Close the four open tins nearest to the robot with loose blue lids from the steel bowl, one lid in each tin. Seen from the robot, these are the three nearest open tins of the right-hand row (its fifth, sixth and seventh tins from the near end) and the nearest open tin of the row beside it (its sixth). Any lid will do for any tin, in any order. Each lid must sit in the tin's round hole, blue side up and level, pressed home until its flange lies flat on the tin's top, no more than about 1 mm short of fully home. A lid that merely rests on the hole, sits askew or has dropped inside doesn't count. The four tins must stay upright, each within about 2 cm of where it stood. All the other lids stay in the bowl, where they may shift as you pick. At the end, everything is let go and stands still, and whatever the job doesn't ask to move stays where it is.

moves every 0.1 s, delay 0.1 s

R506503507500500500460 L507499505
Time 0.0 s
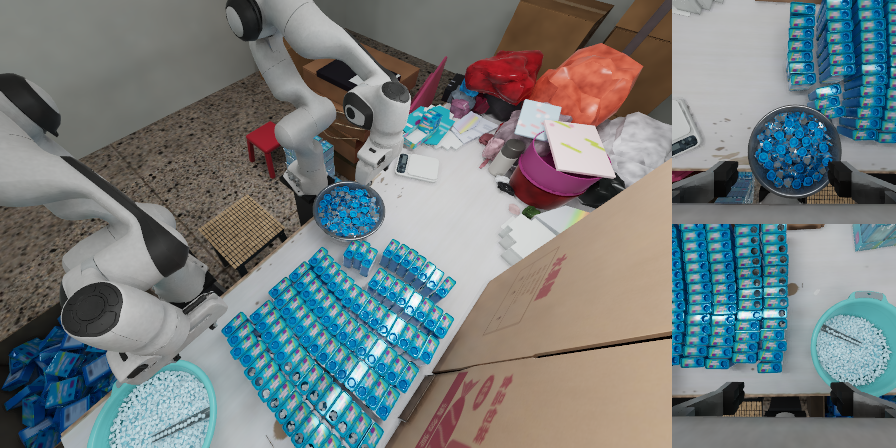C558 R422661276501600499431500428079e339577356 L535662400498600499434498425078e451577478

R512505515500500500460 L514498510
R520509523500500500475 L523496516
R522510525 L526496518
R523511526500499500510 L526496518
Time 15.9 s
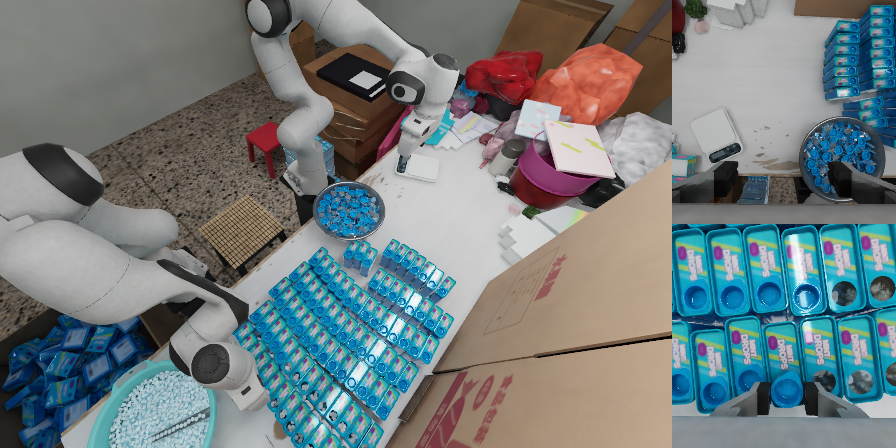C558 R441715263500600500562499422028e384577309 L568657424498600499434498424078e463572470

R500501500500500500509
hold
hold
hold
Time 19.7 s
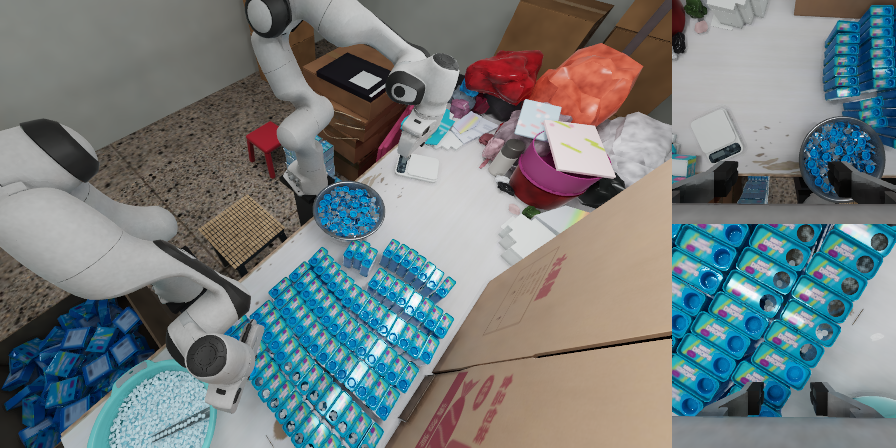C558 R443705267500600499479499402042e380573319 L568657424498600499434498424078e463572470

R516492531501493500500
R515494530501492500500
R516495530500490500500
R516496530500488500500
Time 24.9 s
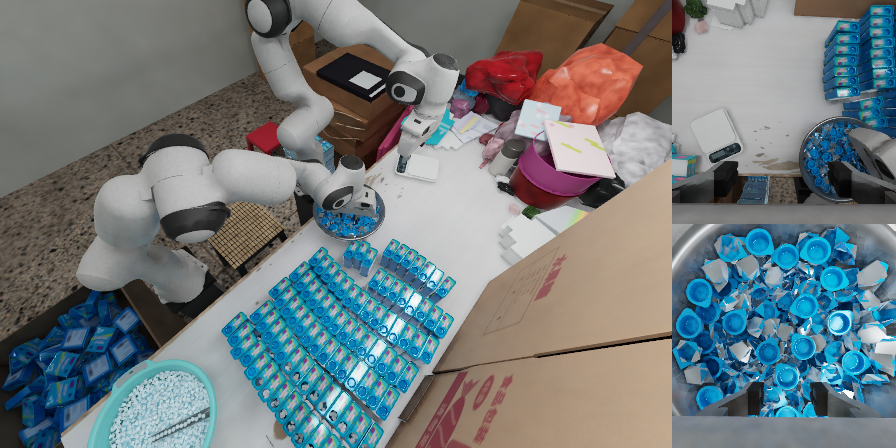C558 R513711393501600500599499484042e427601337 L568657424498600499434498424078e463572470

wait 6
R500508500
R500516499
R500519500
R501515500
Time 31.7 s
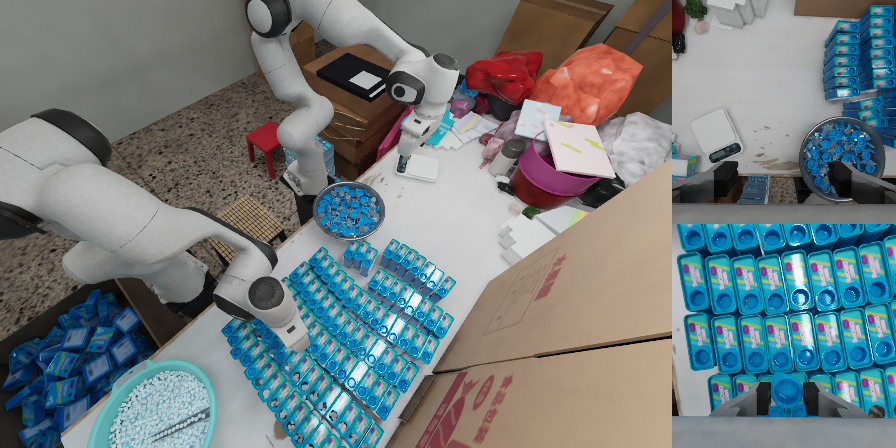C558 R464705293501600500561499420029e386574322 L568657424498600499434498424078e463572470

R485501470500506500500
R486502469500507500500
R486502470500507500500
R487503470500505500500
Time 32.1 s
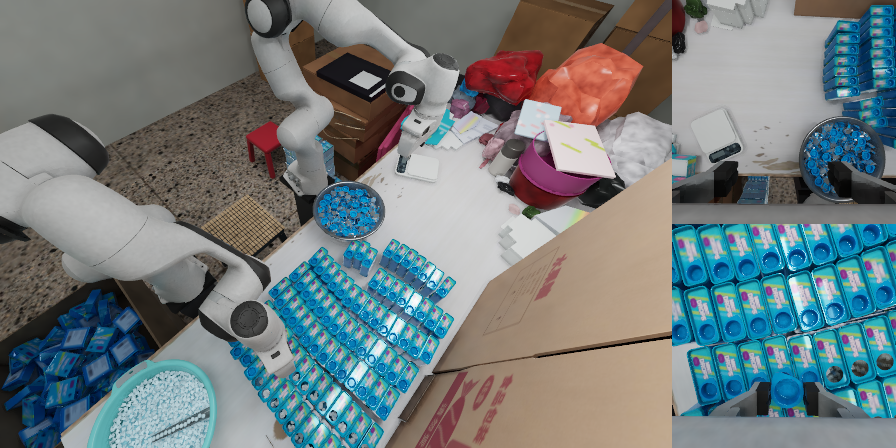C558 R458705280500600499552499414029e385574320 L568657424498600499434498424078e463572470

R487504470500504500500
R489506474500504500500
R491507477500503500500
R494506484500502500500
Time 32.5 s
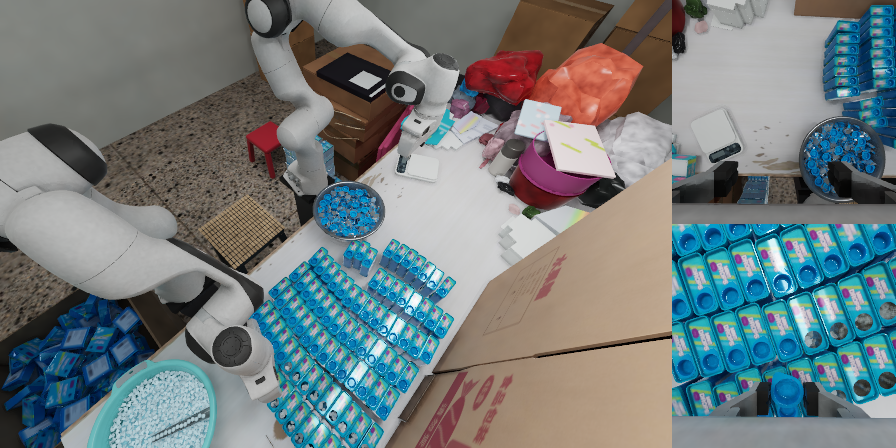C558 R452707269500600499545499411029e384575316 L568657424498600499434498424078e463572470

R496505487
R497505490
R497506490
R496507489
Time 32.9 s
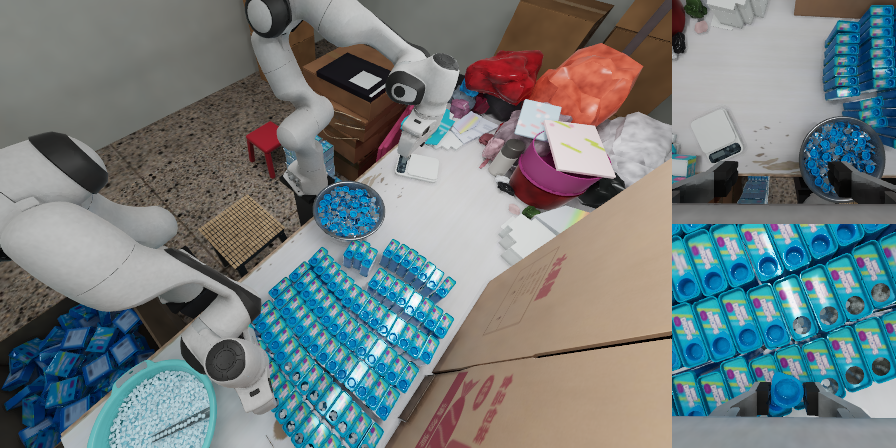C558 R450708264500600499544499410029e385576313 L568657424498600499434498424078e463572470

R496507489
R498504494
R499504495
R499504495
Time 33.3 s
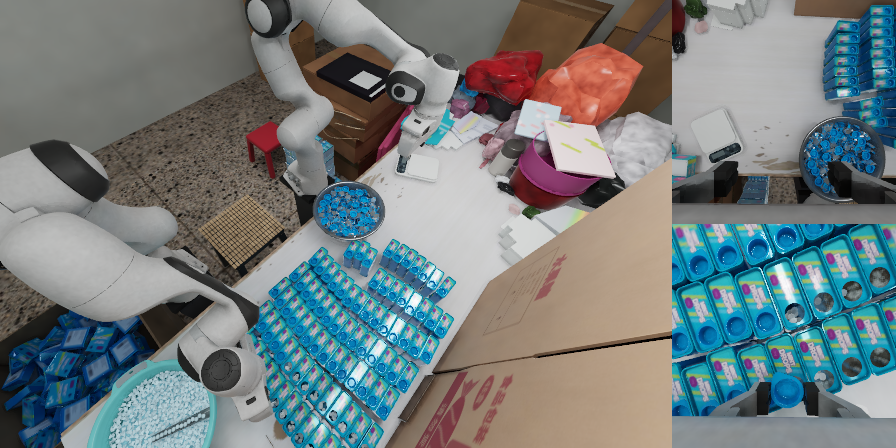C558 R448710260500600499544499410029e386577311 L568657424498600499434498424078e463572470

R498506493
R498507493
R499506494
R499506495
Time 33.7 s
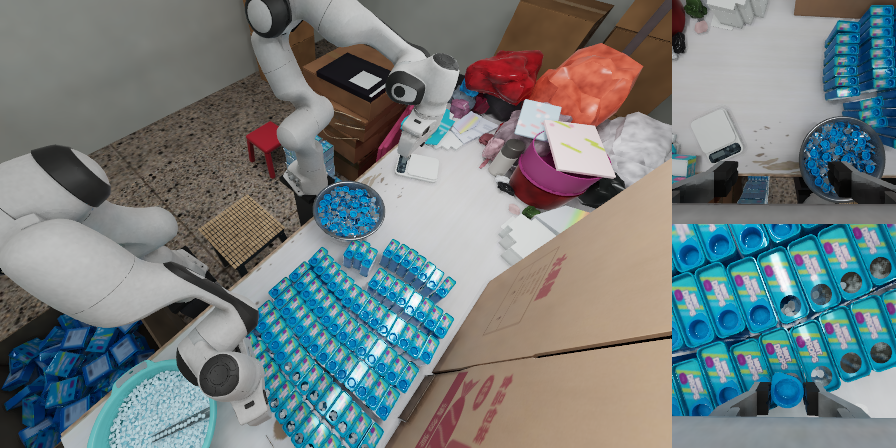C558 R447712258500600499544499410029e387577309 L568657424498600499434498424078e463572470

R499504496
R500503497
hold
hold
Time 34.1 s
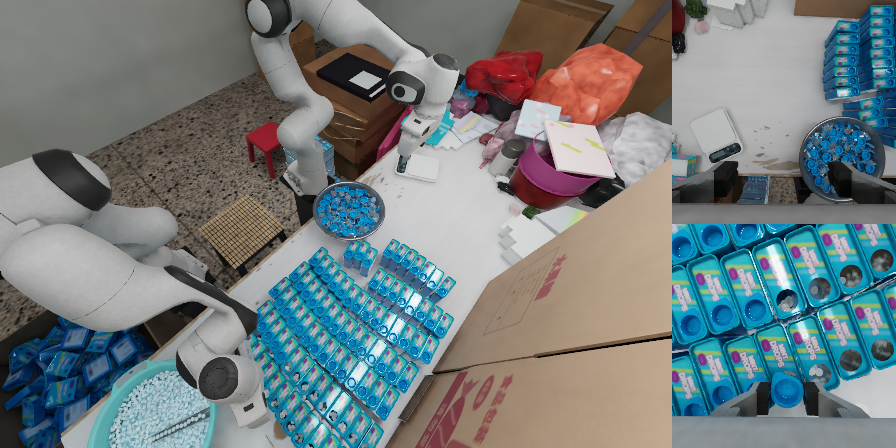C558 R447713257501600499544499410029e387578308 L568657424498600499434498424078e463572470

hold
hold
hold
hold
hold
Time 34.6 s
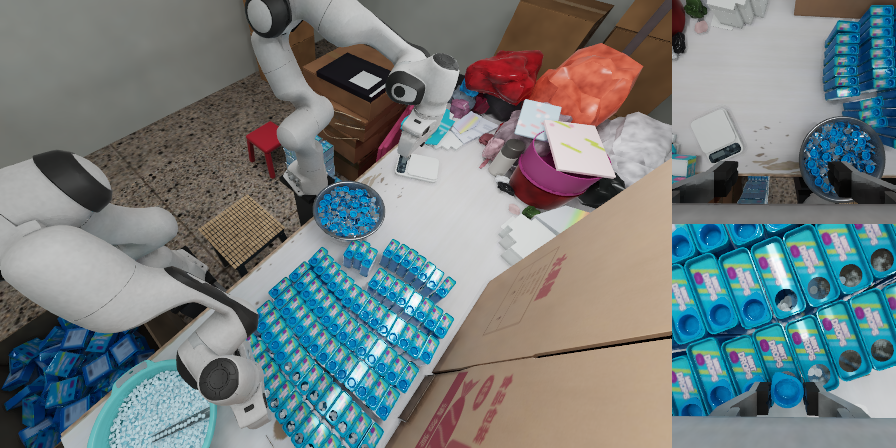C558 R447713257500600499544499410029e387578307 L568657424498600499434498424078e463572470

hold
R500502501
R500505500
R500506500
R500505500
R500502500
R500501500
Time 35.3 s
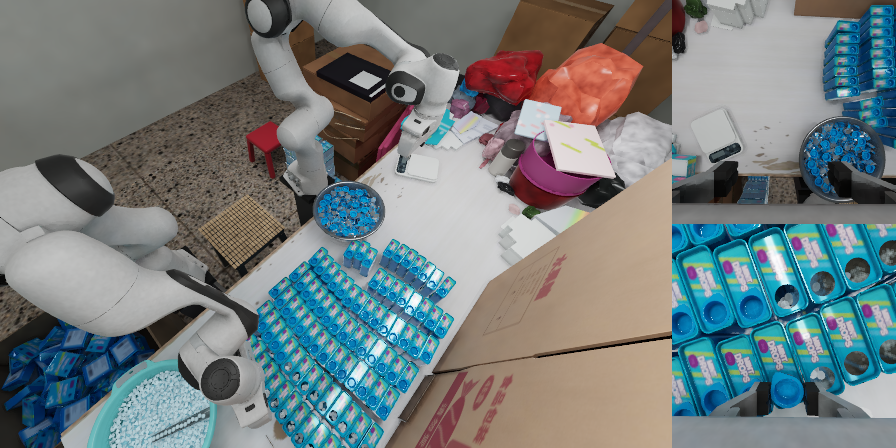C558 R447715257500600499544499410029e388579306 L568657424498600499434498424078e463572470

R500501500500501500514
R501501500500501500508
hold
hold
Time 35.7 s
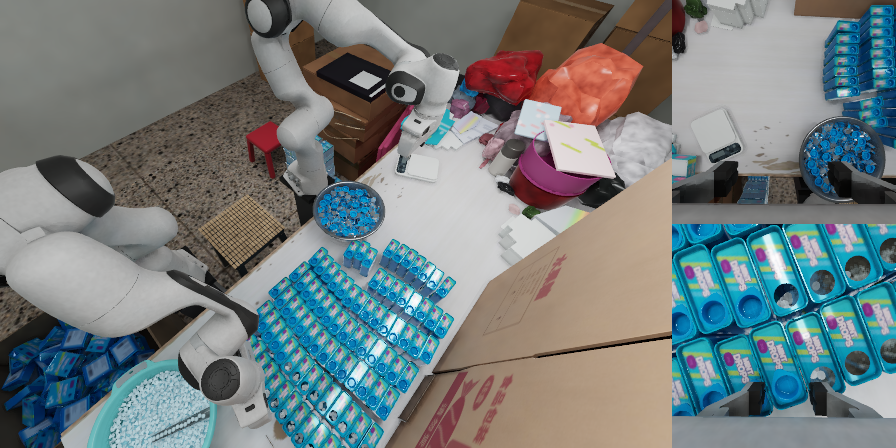C558 R447716257500600500544499410038e389579306 L568657424498600499434498424078e463572470

hold
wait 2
R500497501500506500495
R499495500500512500495
R499495501500520500495
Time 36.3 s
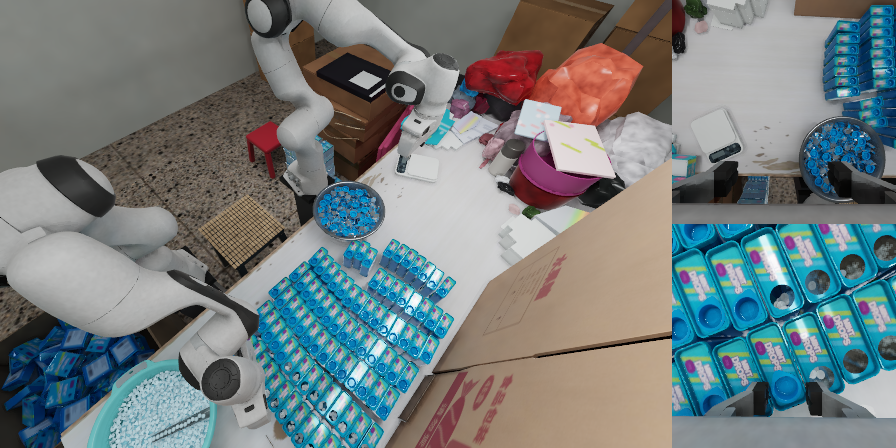C558 R447715257501600499538499407029e389579306 L568657424498600499434498424078e463572470

R499497501500526500495
R500499501500529500495
R501499501500531500495
R501499501500526500495
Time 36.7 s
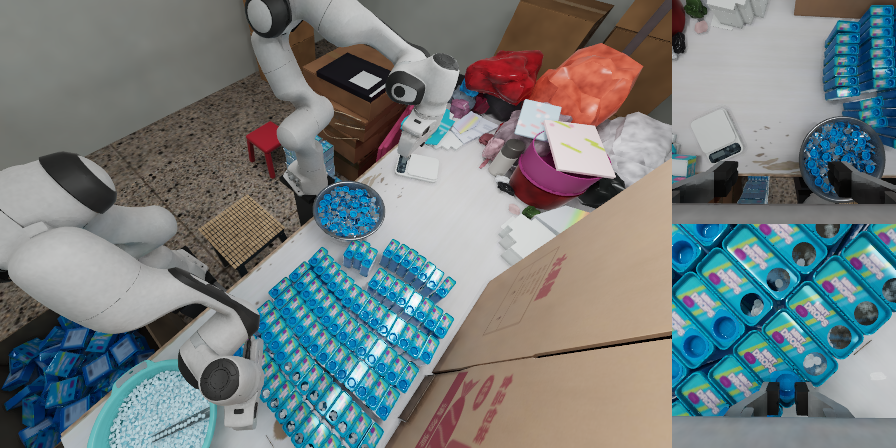C558 R447715257500600499493499400020e389579307 L568657424498600499434498424078e463572470

R501499501500520500495
R500501500500510500495
R500503500500502500495
R500506500500500500495
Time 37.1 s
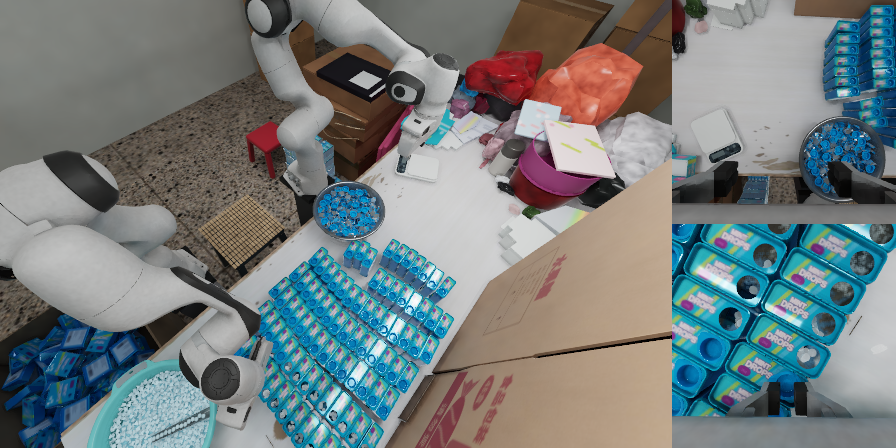C558 R447715257500600499476499403000e390579308 L568657424498600499434498424078e463572470

R500507500
R500505500
R499503501500500500496
R499503501
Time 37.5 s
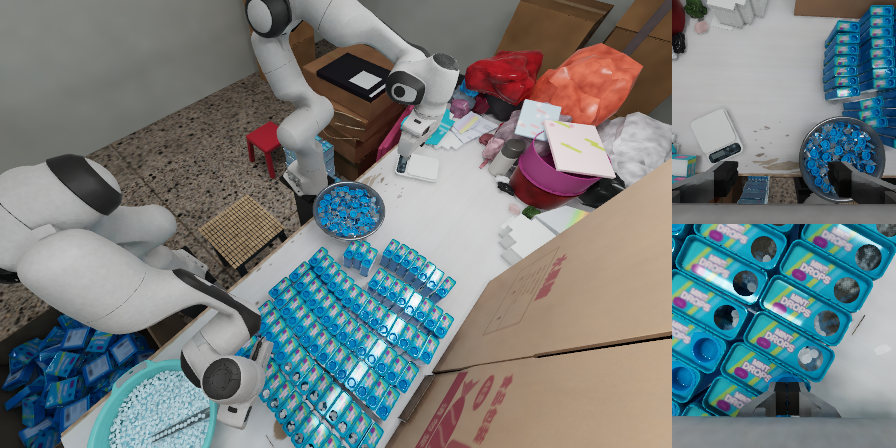C558 R447716257500600499476499403000e391579307 L568657424498600499434498424078e463572470

R499503501
R500494500
R500486500
R500475500501500500540
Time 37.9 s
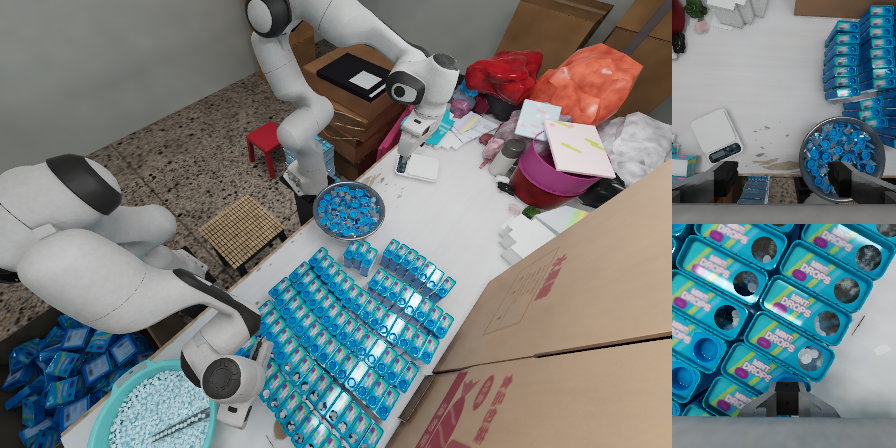C558 R447716257500600499476499403000e390579308 L568657424498600499434498424078e463572470

R500468500501500500540
R500480501501500500533
R499493501500500500512
R500502501
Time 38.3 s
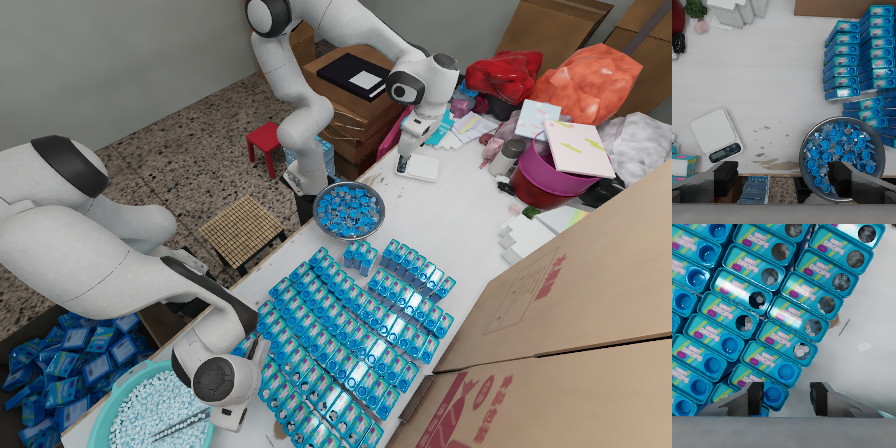C558 R447707257500600499475499403041e385576313 L568657424498600499434498424078e463572470

hold
R501498499
hold
hold
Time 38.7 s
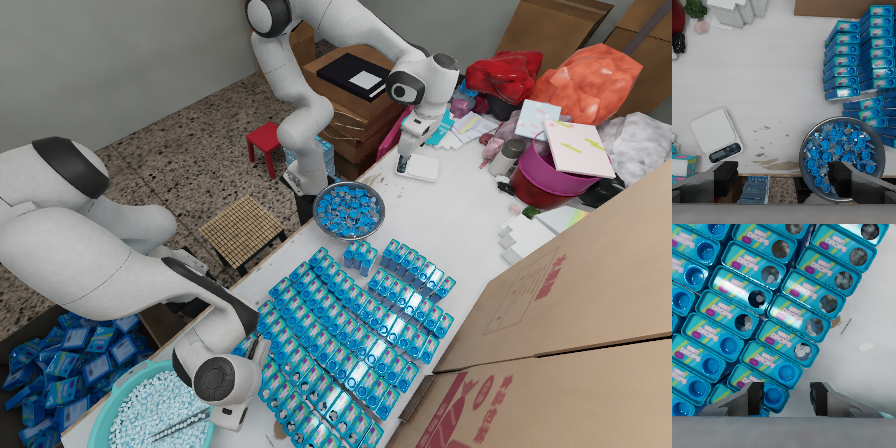C558 R447707257500600499475499403041e385576312 L568657424498600499434498424078e463572470

hold
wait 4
R503497509500499500500
R507493517500498500500
R511490528500497500500
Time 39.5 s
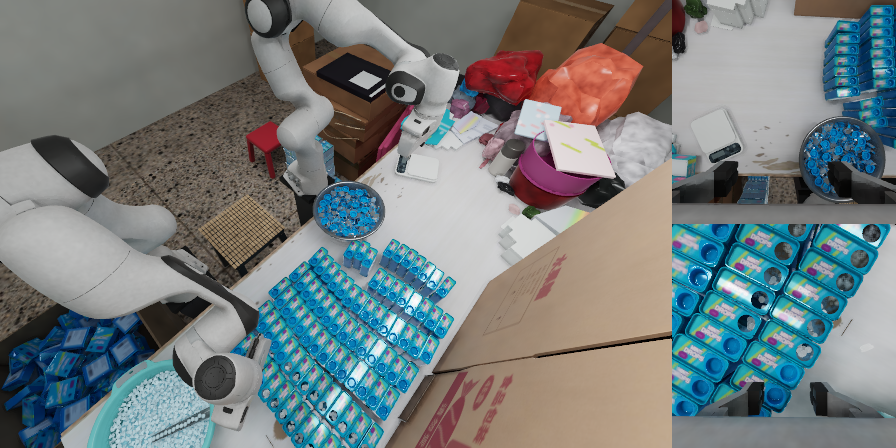C558 R448706259500600499477499403041e385575314 L568657424498600499434498424078e463572470

R512490531500497500500
R512493532500496500500
R513494532500495500500
R513495532500494500500
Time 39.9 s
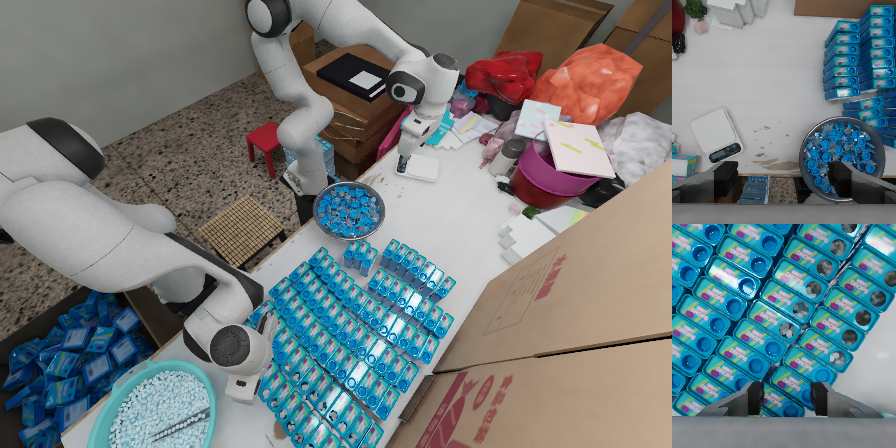C558 R453703271500600499483499402041e383573320 L568657424498600499434498424078e463572470

R513496532500493499500
R513498532501493499500
R513499532501493500500
R514500532500493500500
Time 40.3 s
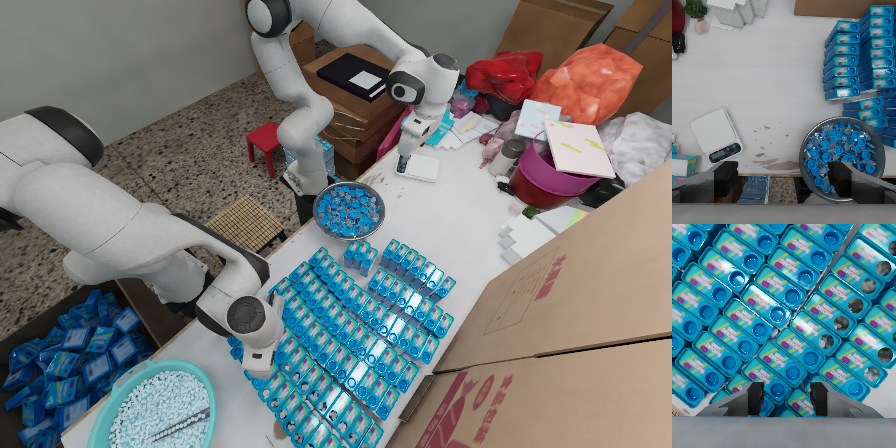C558 R460701287500600500495500400041e382573324 L568657424498600499434498424078e463572470

R513500532500493500500
R513500532500493500500
R513500531500493499500
R514500531500493499500
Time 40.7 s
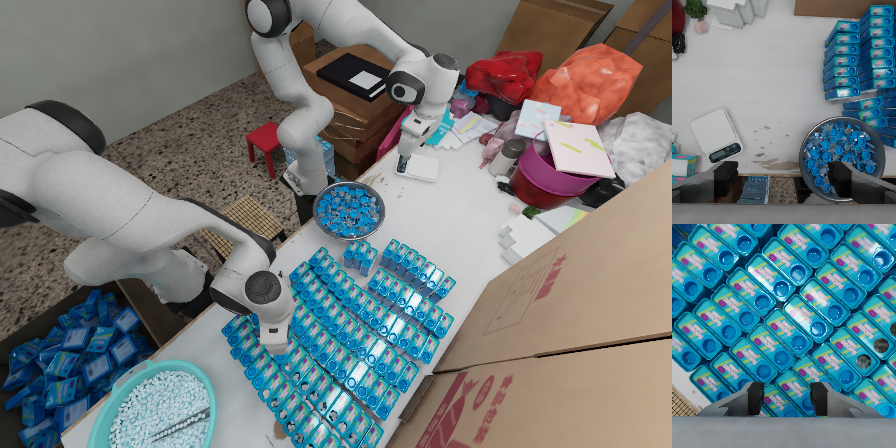C558 R464701298500600499504499400041e383573327 L568657424498600499434498424078e463572470

R514500532500493500500
R514501532500493500500
R515501532500493500500
R515501531500493500500
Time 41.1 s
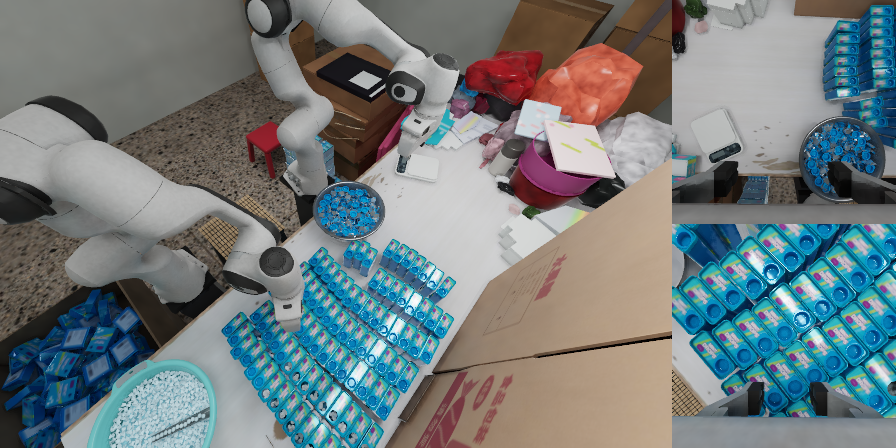C558 R470701312500600499515499401041e385573329 L568657424498600499434498424078e463572470

R515501531500493500500
R514501532500493500500
R514502531500493500500
R514502532500493500500
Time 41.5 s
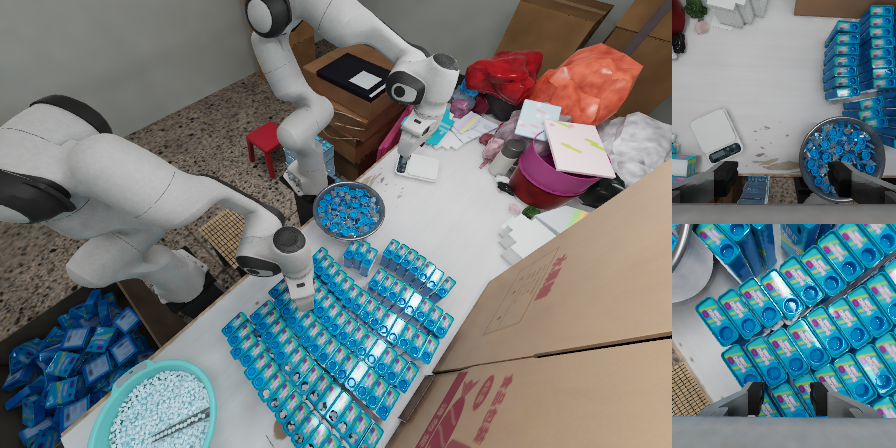C558 R476701325501600499526499403041e388574330 L568657424498600499434498424078e463572470

R515501531500493500500
R515501532501493500500
R515501532500493501500
R515502532500493501500
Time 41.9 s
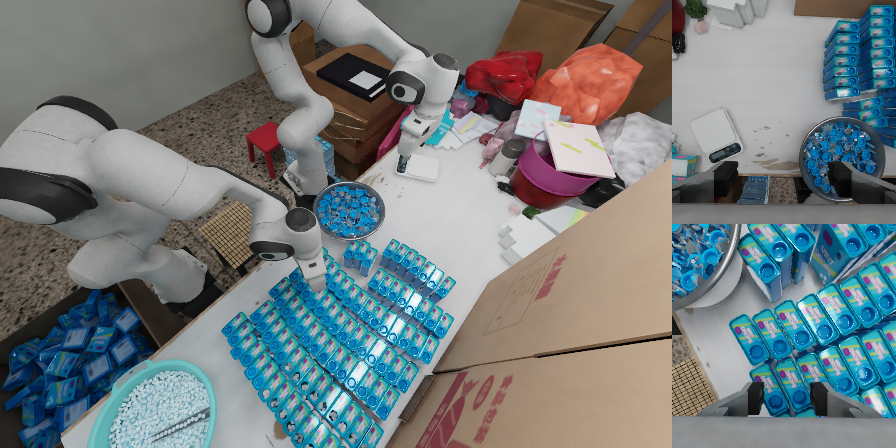C558 R481701338501600499537499407041e392575331 L568657424498600499434498424078e463572470

R515501532500493500500
R515501532501493500500
R514501531500493500500
R515502531500493500500
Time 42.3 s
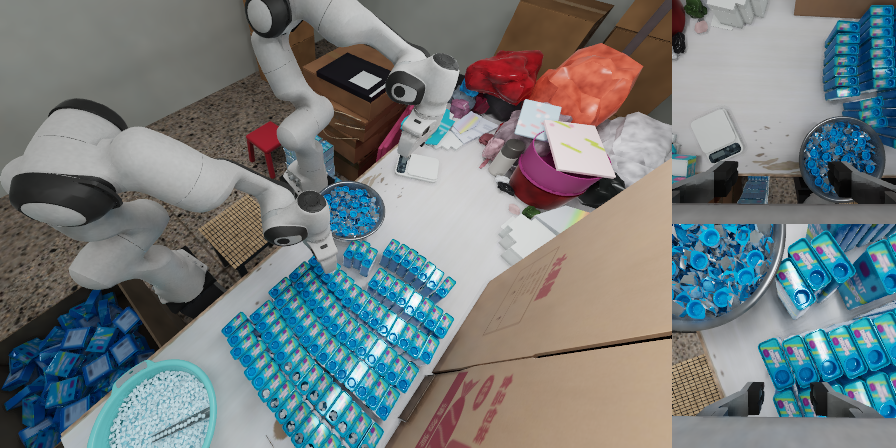C558 R487701352501600500547499412041e397577332 L568657424498600499434498424078e463572470

R515502532500493500500
R514502532500493501500
R515501532500493501500
R515501532500493500500
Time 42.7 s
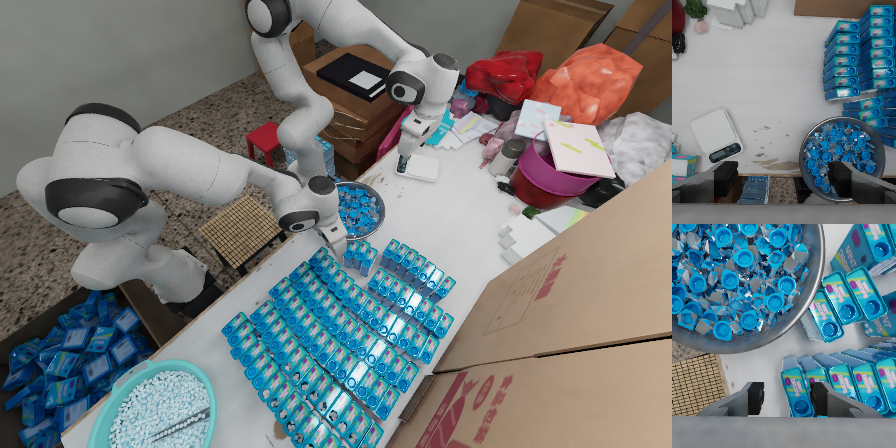C558 R492701365501600500556500417041e403580333 L568657424498600499434498424078e463572470

R515501532500493500500
R514502532500493500500
R515503532500493500500
R515505532500494500500
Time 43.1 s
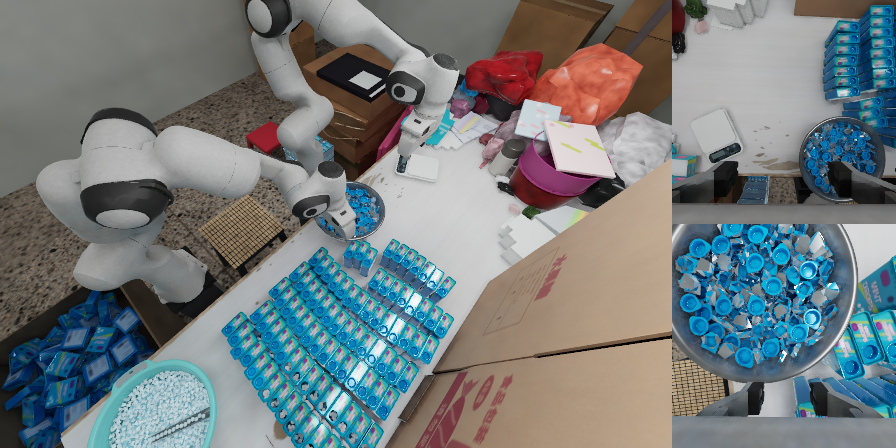C558 R498701378501600500565499424041e410585335 L568657424498600499434498424078e463572470

R515507532500495501500
R513508527499496501500
R511509522499496500500
R508509515500497500500
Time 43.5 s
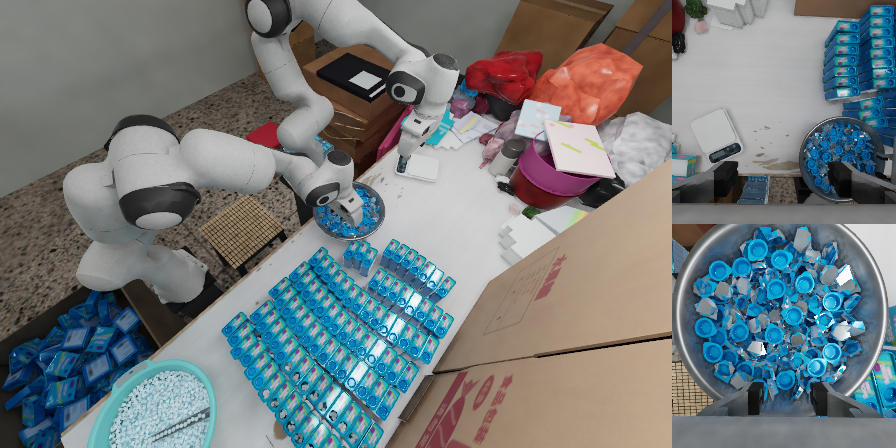C558 R503703390500600500570500429041e417590338 L568657424498600499434498424078e463572470

R506508512
R506507509
R505507510
R504508511
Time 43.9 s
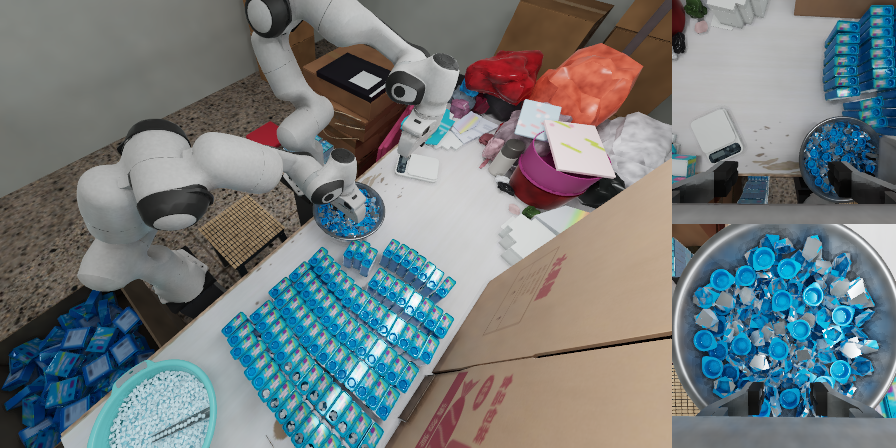C558 R506706395500600500572500430041e421594340 L568657424498600499434498424078e463572470

R505509510
R504506506
R503506505
R502505505
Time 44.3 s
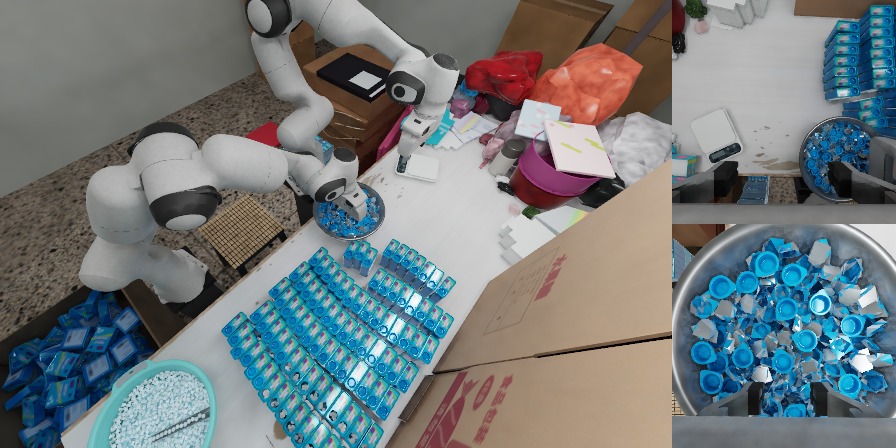C558 R507708398500600500572500430041e423596341 L568657424498600499434498424078e463572470

R503507506
R503507506
R503507505
R503507506
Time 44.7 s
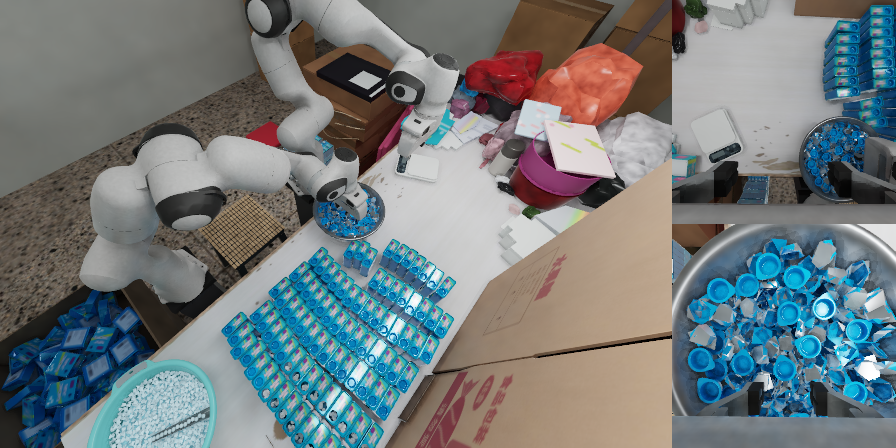C558 R508710400500600500572500430041e424598342 L568657424498600499434498424078e463572470

R502506505
R501504502
hold
hold
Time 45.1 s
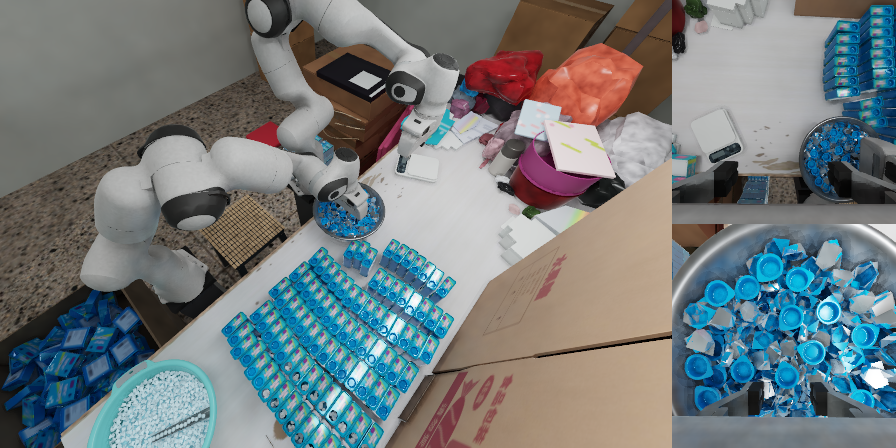C558 R508711401500600500572500430041e426600343 L568657424498600499434498424078e463572470

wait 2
R500509500
R500517501
R501519501
R502515501
R502507500
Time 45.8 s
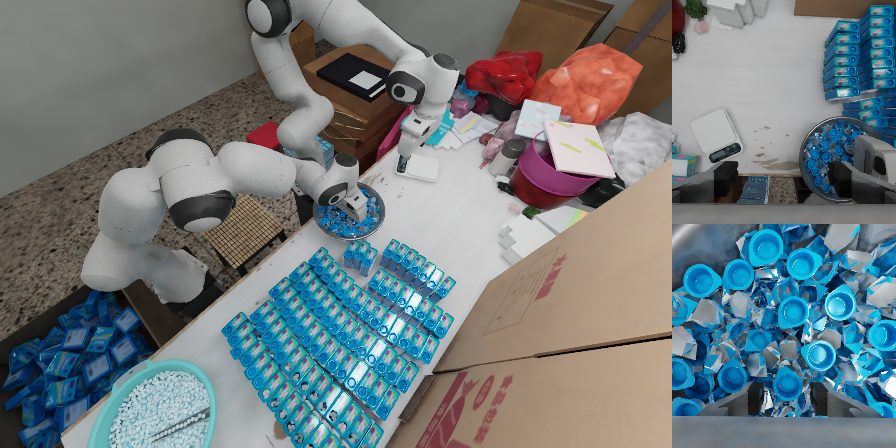C558 R508717401500600500572500430041e427602344 L568657424498600499434498424078e463572470

R501504501
R500502501500499499495
R500501501500499499495
R500501500500500500495
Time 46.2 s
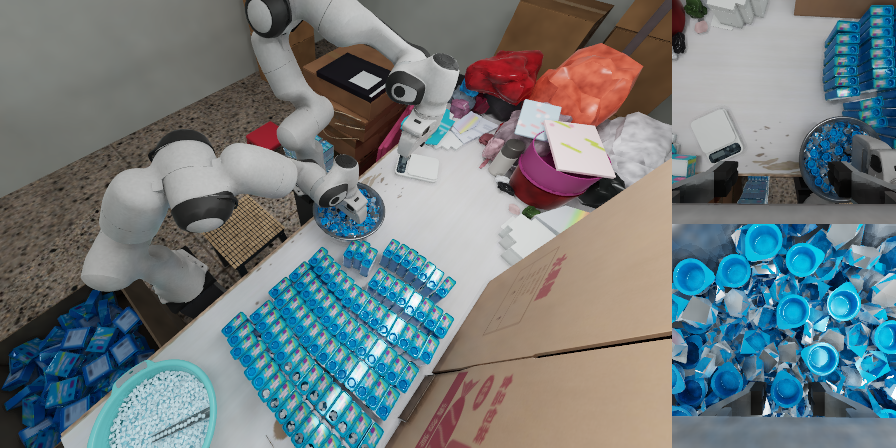C558 R508718402500600500572499431035e428603344 L568657424498600499434498424078e463572470

R500501500500500500495
R500500500500500500495
R500500501500500500495
R500500500500500500495
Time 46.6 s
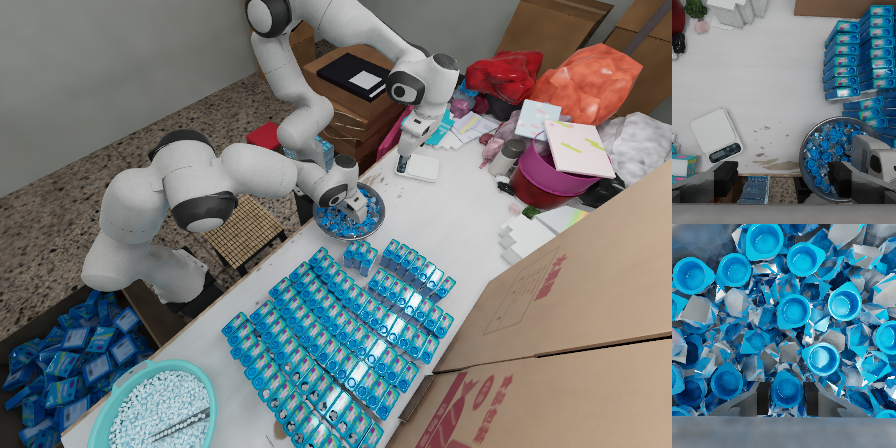C558 R508718402501600500572499431028e428603344 L568657424498600499434498424078e463572470

R500500500500500500495
R500500500500500500495
R500492500500500500509
R500484500
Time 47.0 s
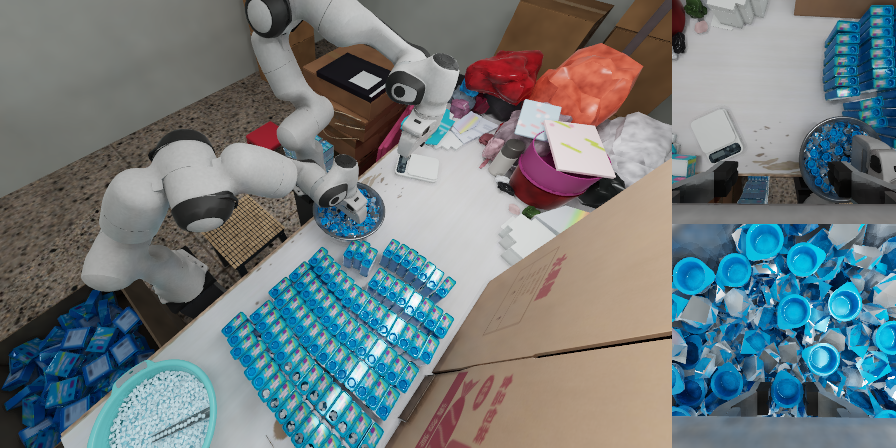C558 R508718402501600500572499431028e427602344 L568657424498600499434498424078e463572470

R497469494
R494461488
R495474489
R497492496
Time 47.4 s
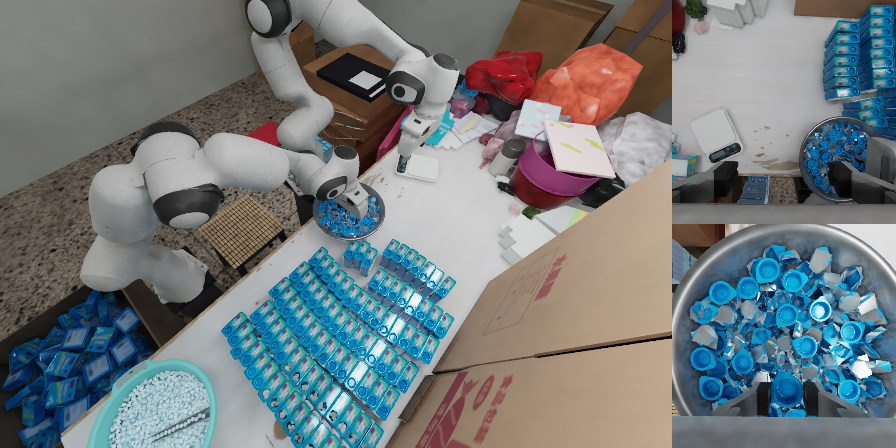C558 R508706399501600499572499431028e423597343 L568657424498600499434498424078e463572470

R498506502
R500503501
R501498499
hold
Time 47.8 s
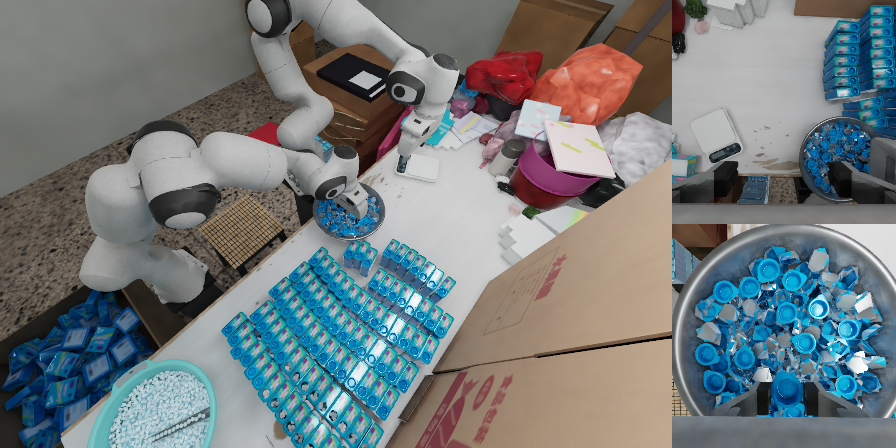C558 R508706399501600500572499431028e422596342 L568657424498600499434498424078e463572470

hold
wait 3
R497497491
R494494482
R490492472501501500500
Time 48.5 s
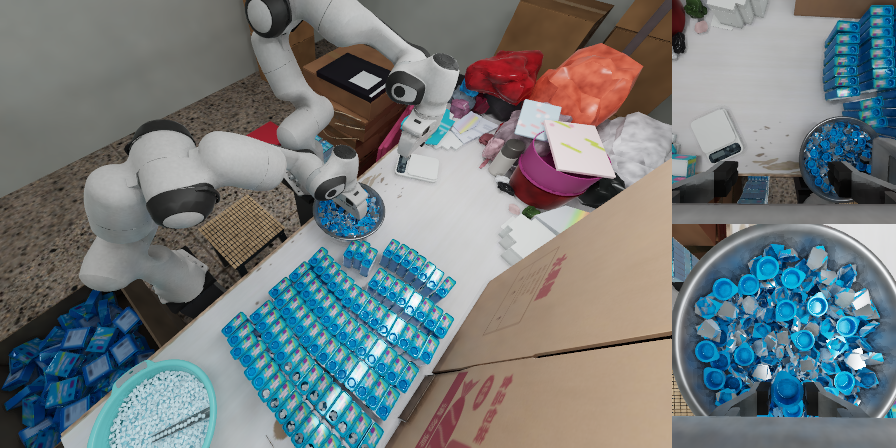C558 R507705397501600499572499431028e421594341 L568657424498600499434498424078e463572470

R487493470
R486496468501501500500
R487497468500502500500
R488498469
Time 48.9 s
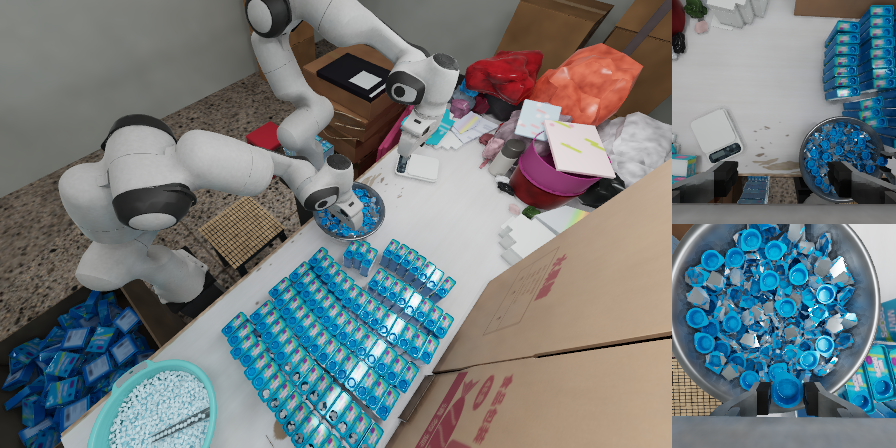C558 R502703383500600499571499429028e415588336 L568657424498600499434498424078e463572470

R488498469501502500500
R487500469501503500500
R487500468
R488501469501502500500
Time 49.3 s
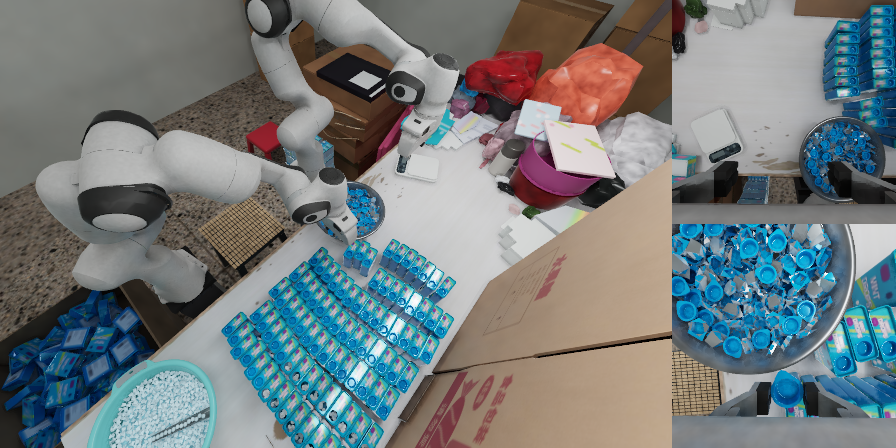C558 R497703370500600499568499427028e409584333 L568657424498600499434498424078e463572470

R488500468501503499500
R488501467
R487501468500502500500
R488501469501503500500
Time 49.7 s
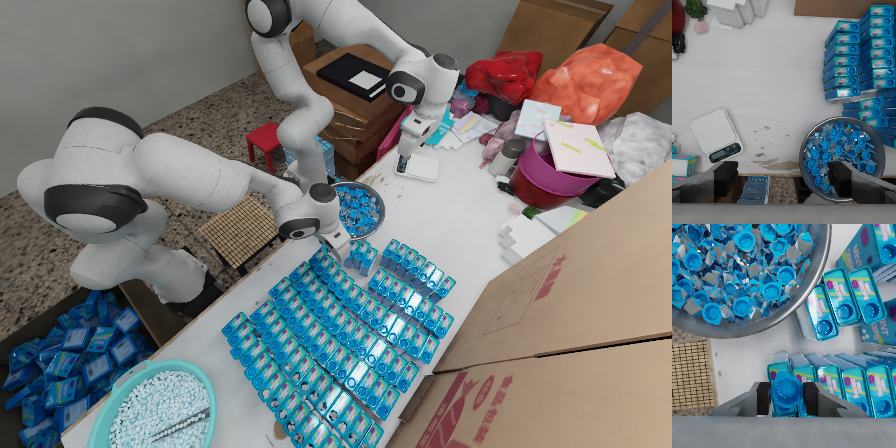C558 R492703356501600499565499424028e403580330 L568657424498600499434498424078e463572470

R489500468
R488501468501502499500
R488501468500503500500
R489501469
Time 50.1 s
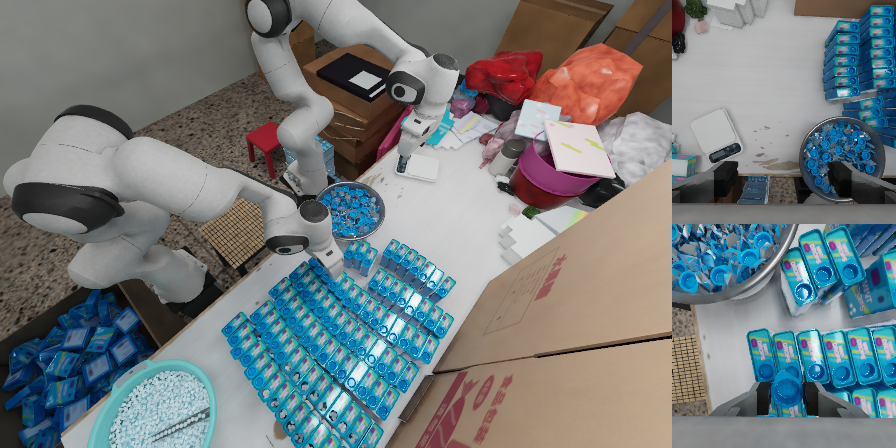C558 R487703342500600499562499422028e398578329 L568657424498600499434498424078e463572470

R489500468500502500500
R488500468501503499500
R488500468
R488501469501502500500
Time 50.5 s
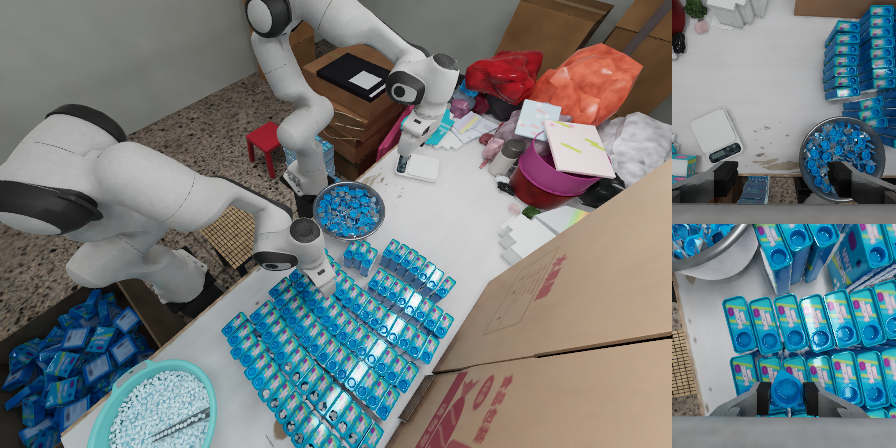C558 R482704329500600499559499419028e394576327 L568657424498600499434498424078e463572470

R489501468500503500500
R489501468
R489500468500502499500
R489500468
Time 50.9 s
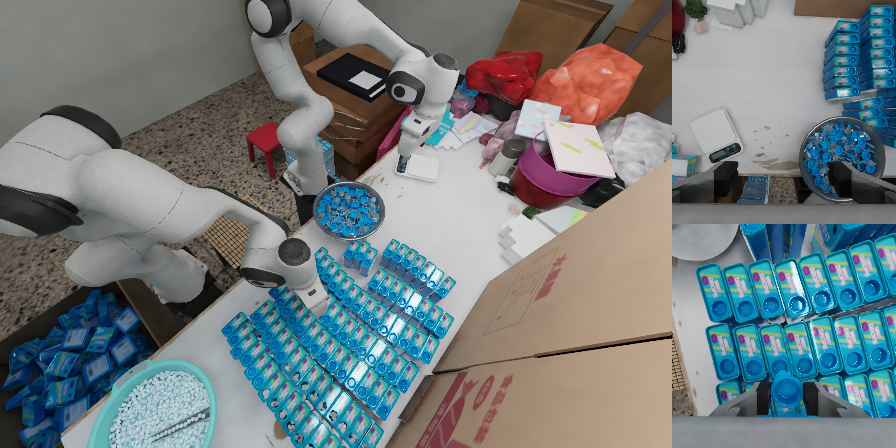C558 R477704315500600499556499417028e391575325 L568657424498600499434498424078e463572470

R489500468501502500500
R489501468501503500500
R489501467
R489500468500502499500
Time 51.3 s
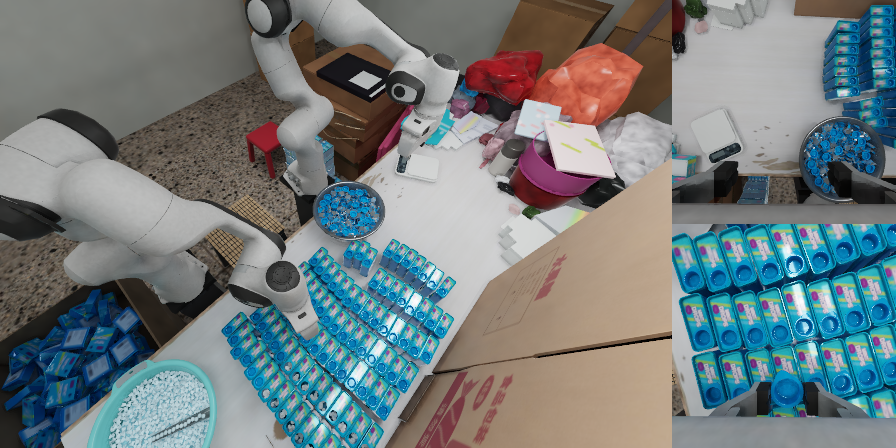C558 R472705302500600500553500415028e389575323 L568657424498600499434498424078e463572470

R488500468500503499500
R488501468
R489501468500502500500
R490501467500503500500
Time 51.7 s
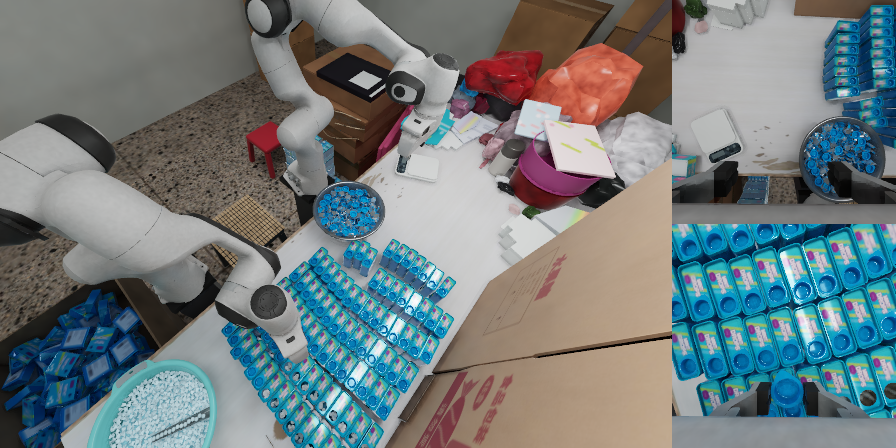C558 R466705288500600499550499413028e388575320 L568657424498600499434498424078e463572470

R491502467
R490502467501502500500
R490502467
R490502468500502500500
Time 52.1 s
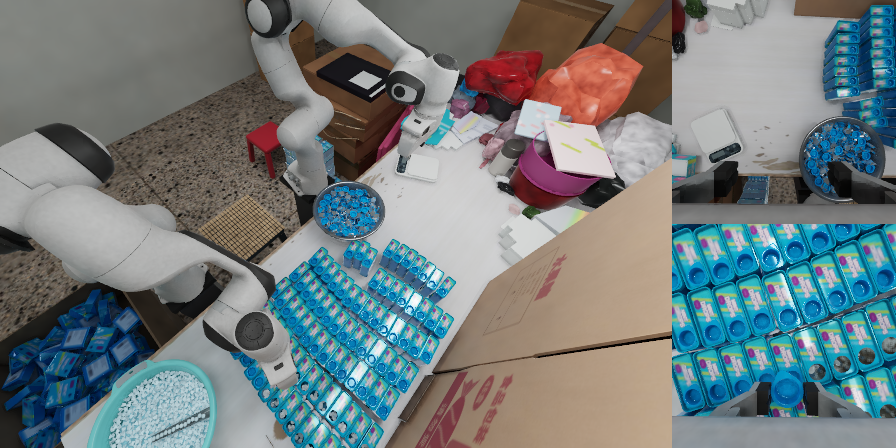C558 R461705275500600499547499412028e387575316 L568657424498600499434498424078e463572470

R490504467
R491506471500501500500
R493506475
R497505483500501499500
